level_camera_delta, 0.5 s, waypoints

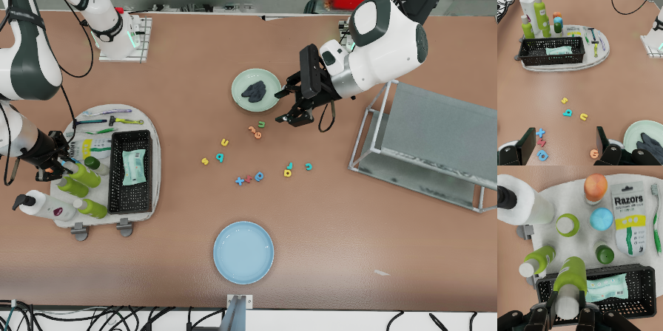R -485 767 261, 3 100 -2, 4 2 100, 27. L 84 701 405, -72 70 1, 1 -1 100, 70. Camera 1035, 1 95 33, 100 -1 0

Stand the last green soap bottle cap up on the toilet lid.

R491541486502496503473 L515490507499501498499
